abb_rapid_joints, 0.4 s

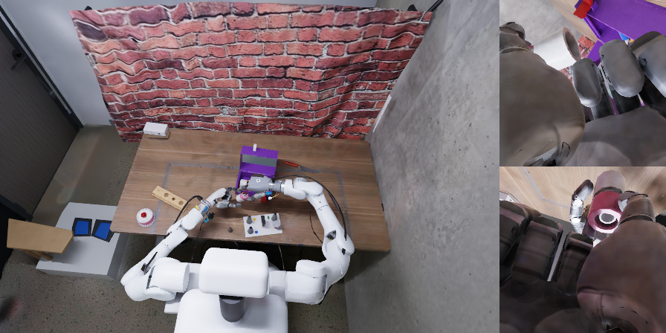R joints -20 -40 -40 -81 -39 59 11, 487 14 175, 8 42 -91, -50 -77 -40, 34, tips -62 -143 234, -59 -186 235, -28 -144 134, -8 -148 132, 10 -153 129. L joints 62 41 24 -100 -6 -19 -4, 477 41 140, -5 -92 -40, 99 1 -13, 60, tips -74 131 220, -74 202 220, -32 146 135, -10 144 129, 6 152 117. Camera -191 -40 1440, 56 3 -83, 8 -100 2
T_ROB_R: MoveAbsJ [-20.0,-40.4,-40.2,-81.4,-38.7,59.0,10.6], vmax, fine, tool0;
T_ROB_R: g_MoveTo 33.5;
T_ROB_R: Set_thumb [-61.5,-142.6,234.1];
T_ROB_R: Set_index [-58.5,-186.1,234.9];
T_ROB_R: Set_middle [-28.4,-144.4,133.8];
T_ROB_R: Set_ring [-8.1,-148.3,132.2];
T_ROB_R: Set_little [10.3,-153.2,129.4];
T_ROB_L: MoveAbsJ [61.6,41.3,24.0,-100.2,-6.4,-19.1,-4.3], vmax, fine, tool0;
T_ROB_L: g_MoveTo 59.7;
T_ROB_L: Set_thumb [-74.1,131.4,220.1];
T_ROB_L: Set_index [-74.1,202.4,220.4];
T_ROB_L: Set_middle [-32.4,145.7,134.5];
T_ROB_L: Set_ring [-10.2,143.9,129.1];
T_ROB_L: Set_little [5.9,151.6,117.1];

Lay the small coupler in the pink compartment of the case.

T_ROB_R: MoveAbsJ [-26.7,-45.0,-38.1,-99.3,-27.4,36.4,27.4], vmax, fine, tool0;
T_ROB_R: g_MoveTo 0.0;
T_ROB_R: Set_thumb [-61.5,-142.5,234.1];
T_ROB_R: Set_index [-58.4,-185.9,234.8];
T_ROB_L: MoveAbsJ [64.1,42.6,23.5,-107.2,3.6,-12.7,3.1], vmax, fine, tool0;
T_ROB_L: g_MoveTo 61.6;
T_ROB_L: Set_thumb [-74.0,131.7,220.1];
T_ROB_L: Set_index [-74.0,202.1,220.4];
T_ROB_L: Set_middle [-32.4,145.7,134.4];
T_ROB_L: Set_ring [-10.2,143.9,129.2];
